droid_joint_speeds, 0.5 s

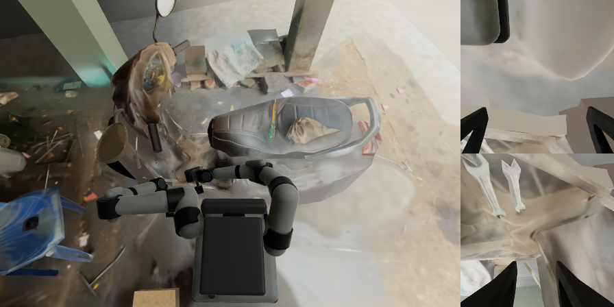R joints -42 -11 -93 -69 -83 -5 -53, 365 243 -291, 47 26 -84, -36 93 9, 35. L joints 17 106 -18 -133 -74 -34 -28, 201 330 -316, -2 0 -100, -5 100 0, 89. Camera -177 -9 975, 47 3 -88, 2 -100 -2

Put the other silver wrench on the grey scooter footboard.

done
